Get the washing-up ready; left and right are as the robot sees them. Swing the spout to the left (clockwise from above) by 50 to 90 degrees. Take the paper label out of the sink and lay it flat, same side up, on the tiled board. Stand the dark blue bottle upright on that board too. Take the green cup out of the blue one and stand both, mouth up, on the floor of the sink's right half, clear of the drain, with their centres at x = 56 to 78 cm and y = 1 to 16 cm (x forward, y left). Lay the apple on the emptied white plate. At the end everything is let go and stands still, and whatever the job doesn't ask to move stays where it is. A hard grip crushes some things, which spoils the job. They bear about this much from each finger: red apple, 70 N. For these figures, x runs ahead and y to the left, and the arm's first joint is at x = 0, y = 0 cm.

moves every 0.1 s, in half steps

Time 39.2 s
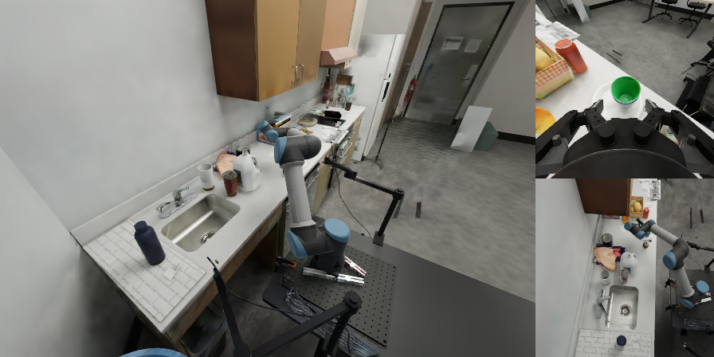C535 R543680593570571511516500401082

R497496494
R497496494
R497496494
R497496496
R497496496
R496496499
R498498498
R498498500
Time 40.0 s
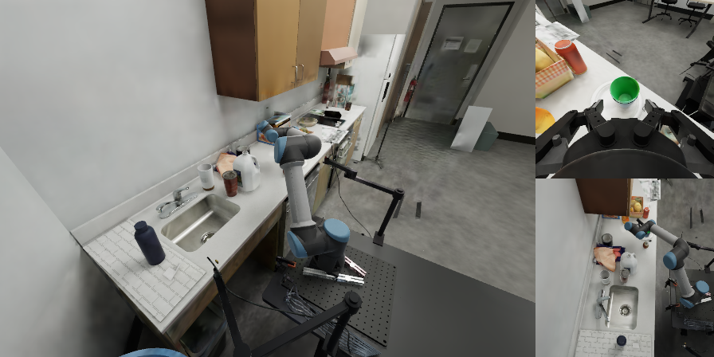C535 R542680592570571511516500401082

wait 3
R514512502500500500494
R527524504500500500494
R541538506500500500504
R552546507
R556550508500502500508
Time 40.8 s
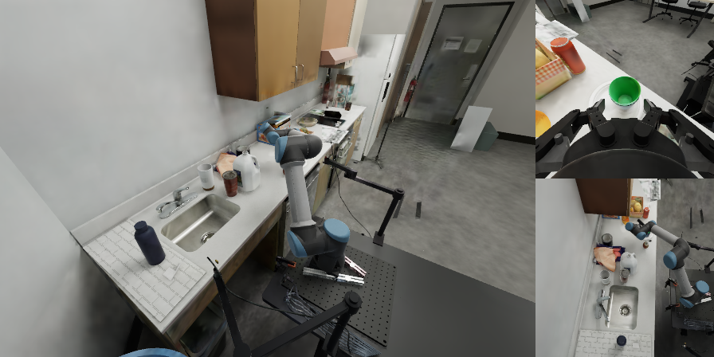C535 R546683592569571512517500401080

R556552508500502500509
R554550508
R550548509
R548548507
R546548507
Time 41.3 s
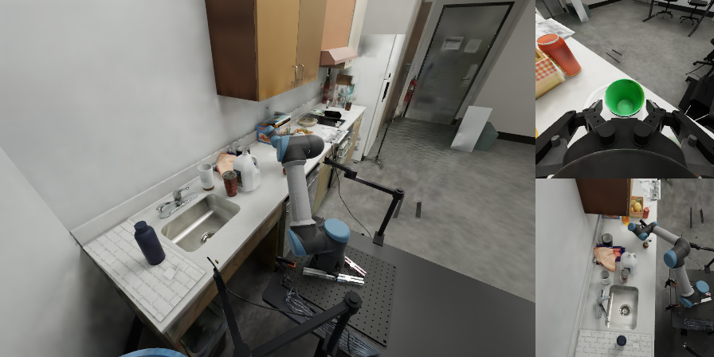C535 R552689593569571512516500401085

R537540505
R527530504
R518522501498500498460
R514516502498500498460
R510514501498500498460
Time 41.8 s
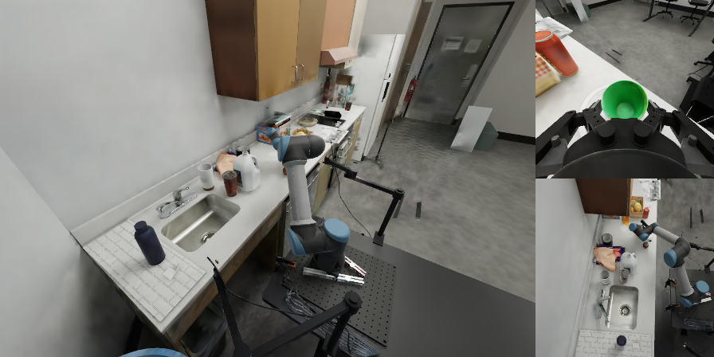C535 R555692594569571512516500401085

R510512501
R502486498500500500460
R495458495500500500460
R484438490498500500460
R474420488
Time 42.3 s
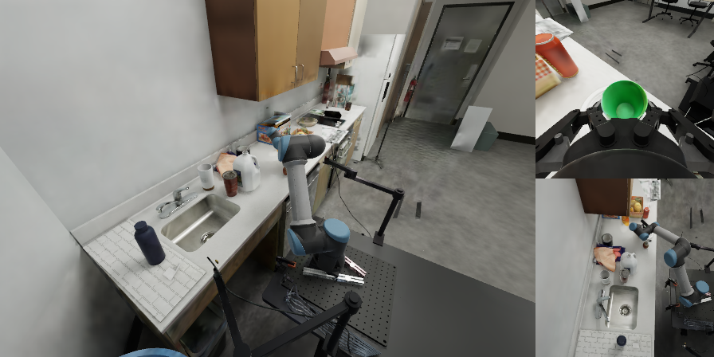C535 R556690594570571511516500401076

R476430489
R479448493
R485464496
R490476498
R492482499
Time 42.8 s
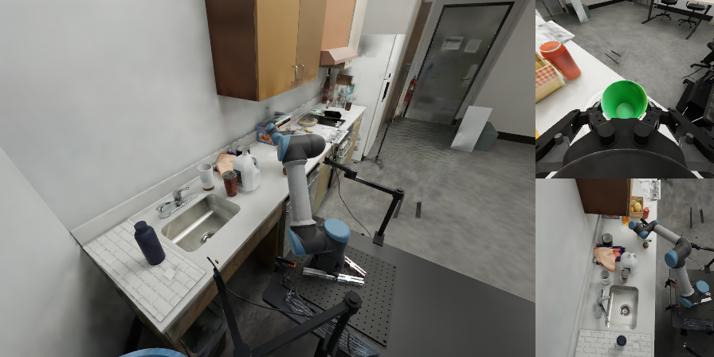C535 R554684593570571510516499401076

R494486499
R494488499
R496490501
R498494500
hold
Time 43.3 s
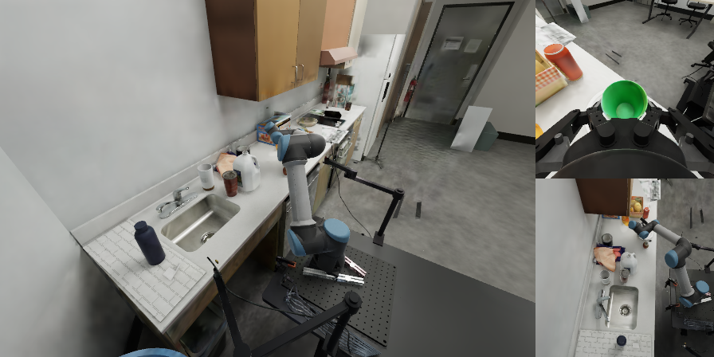C535 R553682592570571511516500401076

hold
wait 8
R489486481
R478468463
R456440422
R437418388
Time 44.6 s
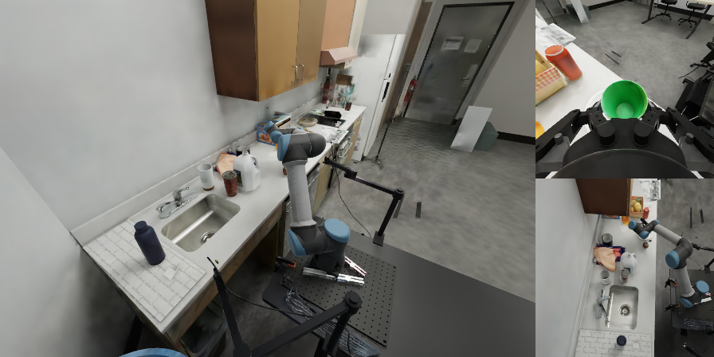C535 R551678589570571511516499401076

R421422350500494500490
R411432323502488500490
R406450302502484500490
R404466290502480500490
R405476284500478500490
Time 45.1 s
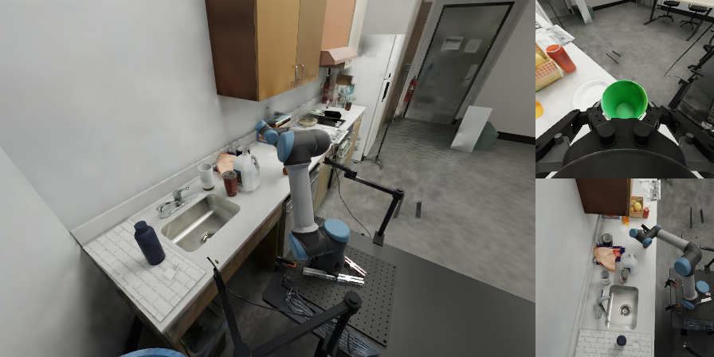C535 R538669563569571515522500402076

R407484279500478500490
R407488279500478500490
R405490280500478500490
R399494282500476500490
R395498283500476500490
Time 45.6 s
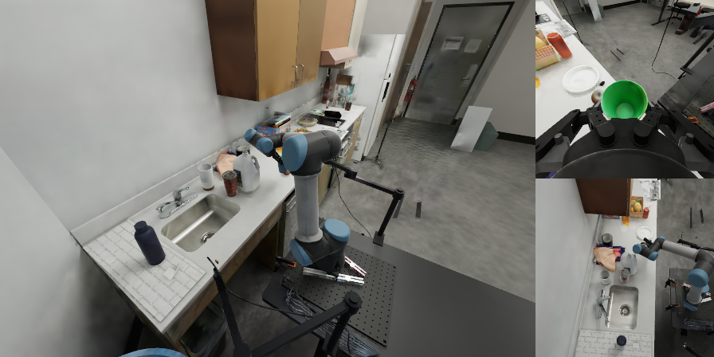C535 R523667531567571523533500406076

R389502286500476500490
R384504289500478500490
R378508294500478500490
R373512296500478500490
R360518308500476500490
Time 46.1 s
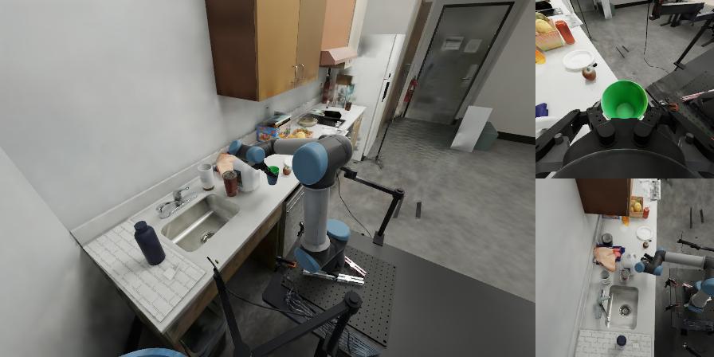C535 R505668500564571531544500410076

R350522318500476500490
R331528339500480500490
R315534360500486500490
R299540388500490500490
R287546412
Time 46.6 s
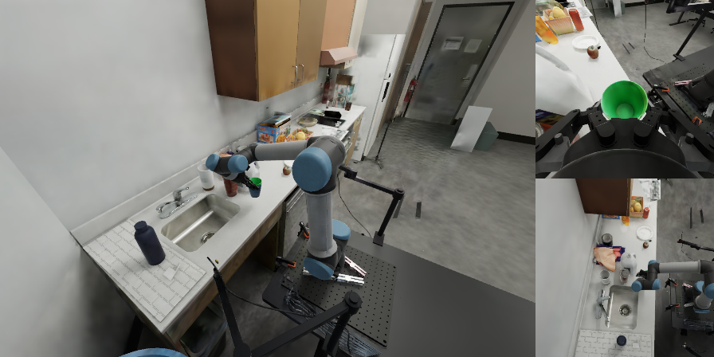C535 R479673477560571537553500415076

R278552436
R274556451
R288580463
R304602470
R353636477
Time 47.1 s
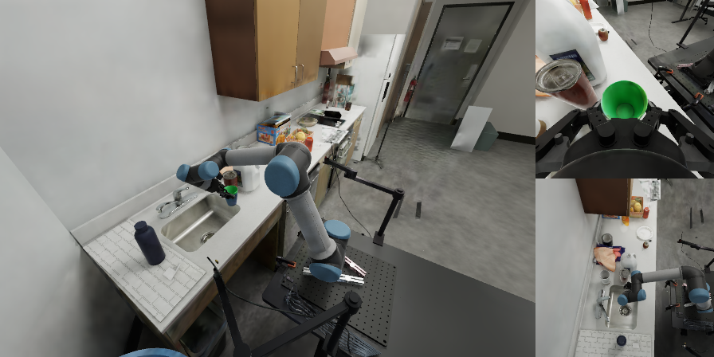C535 R450681471560571538554500416076

R399664485
R440684489
R469696493
R485694494
R495690495
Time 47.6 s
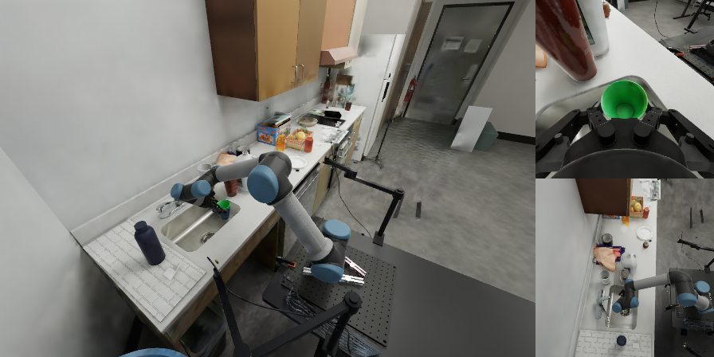C535 R437709469560571538554500416076

R499658496
R501628496
R501596496
R501574496
R501550496
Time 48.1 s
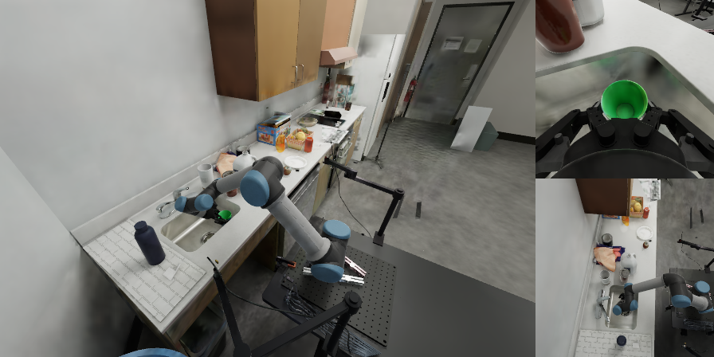C535 R437727469560571538554500416076

R501532496
R501520496500500500514
R501512496500500500509
R501508496500500500509
R500504498500500500509
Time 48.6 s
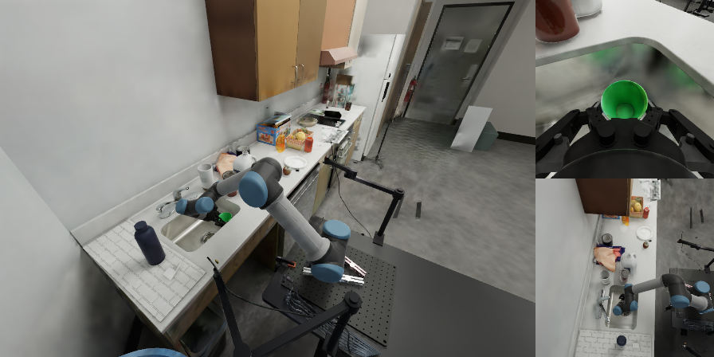C535 R437730469560571538554500416081

R500502498500500500508
hold
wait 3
R489482492
R477468481
R464446473
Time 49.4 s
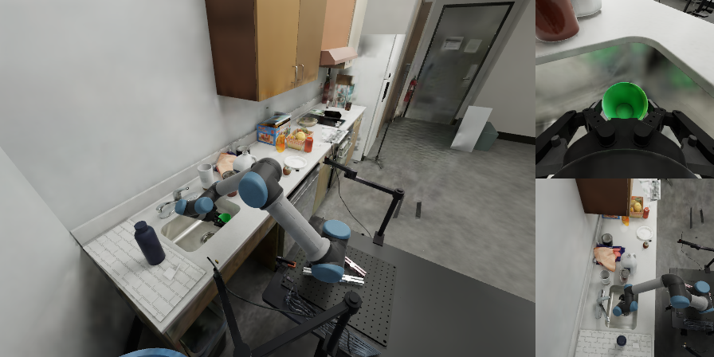C535 R437729468560571538554500416085

R453430469
R455422466
R459420468
R472436472503520520488
R482452476506538538488
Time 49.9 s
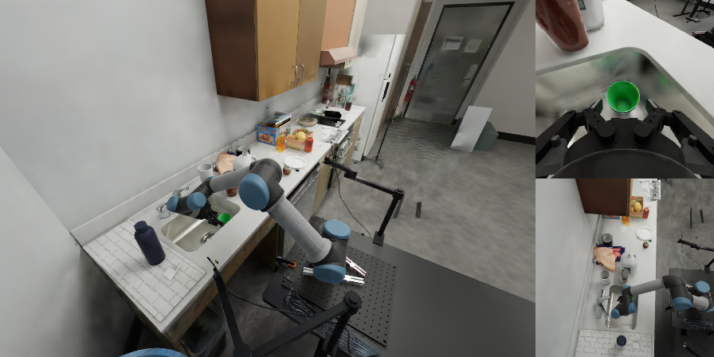C535 R431720463559572536552500414085

R491468481508556555476
R498478486508568568476
R504486489509574573475
R509490491509576575476
R511494492509578577475
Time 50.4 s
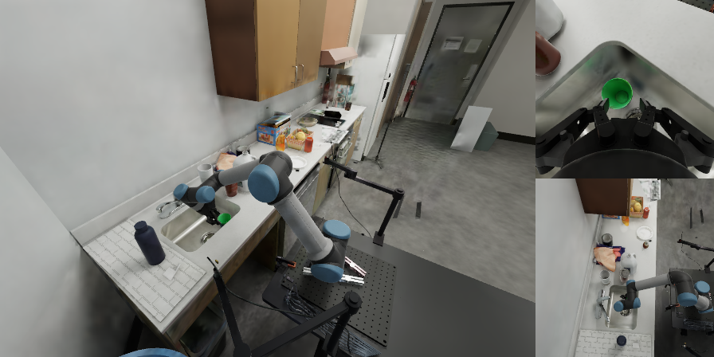C535 R431718460543588522518516403056

R511494492509578577476
R511496494509578577474
R511498494510578579476
R510510497507560562485
R510520499504542544487
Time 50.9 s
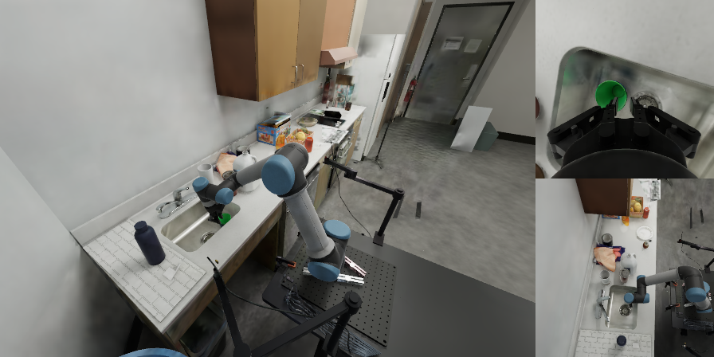C535 R432719458516597516476519405026

R506518501502526526500
R504512501502514514500
R503504504501508508500
R503498504
R501496506
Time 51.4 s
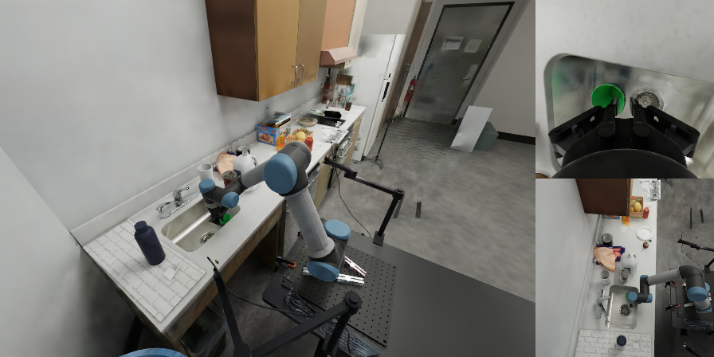C535 R433721458507599516464517408024

R501494506
R501494506
R501496504
R500496502
hold
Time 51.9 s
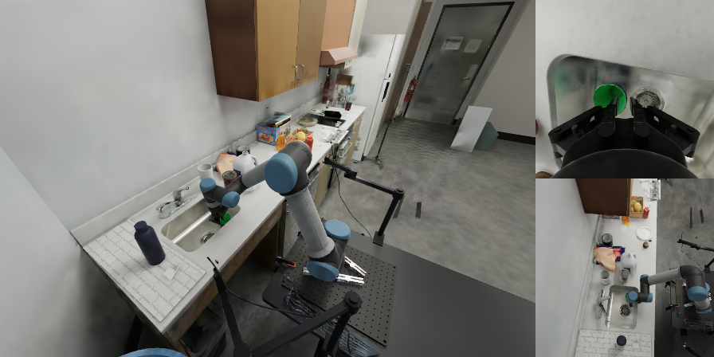C535 R433721458506599516463517409024

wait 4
R496508499
R494516499
R490522499
R488528500
R488524498
R492518497
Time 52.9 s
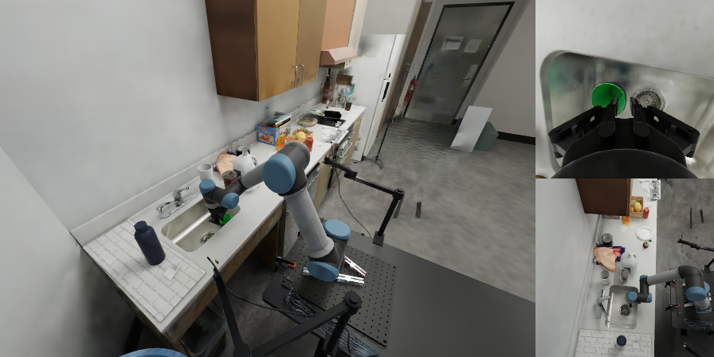C535 R432723459506599516463517409024

R493512497500498500476
R495510497500498500476
R496506499500498500476
R496506499
R498506498500500500490
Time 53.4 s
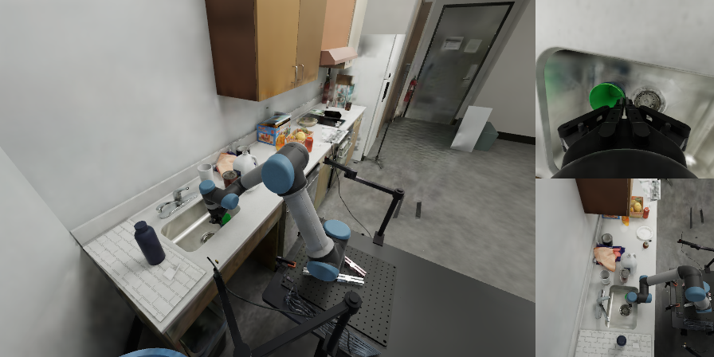C535 R431724459506599516463517409003

R498504498
R500484498
R502464498
R502442498
R502422500
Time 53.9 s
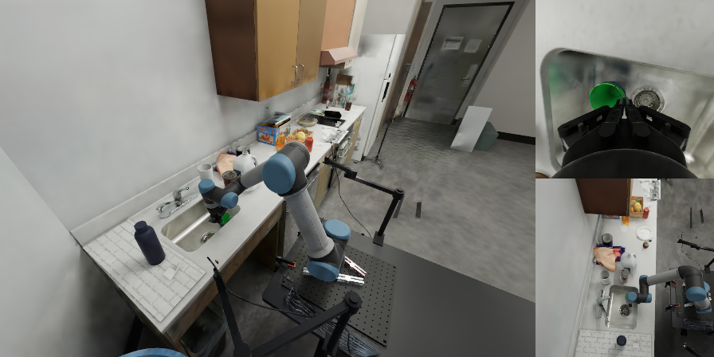C535 R431721458506599516463517408003

R500398500
R500378500
R500380500
R500386500
R500416500
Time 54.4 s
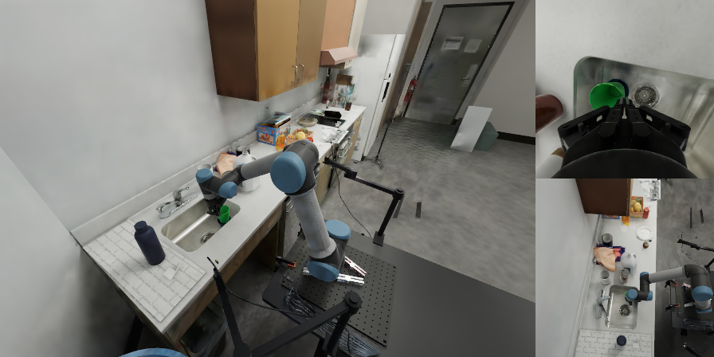C535 R431706458507599516463517408003

R500442500
R500466500
R502478500
R502488500
R502494500
